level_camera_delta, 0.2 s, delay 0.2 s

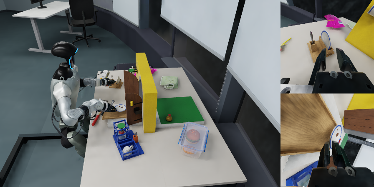R -161 832 1022, 56 65 51, 47 -76 45, 6. L -212 836 1380, 63 36 69, 77 -16 -62, 24. Camera 909, 0 57 82, 100 0 0

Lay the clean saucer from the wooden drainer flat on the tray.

R500500500500500500494 L512506517494509498501
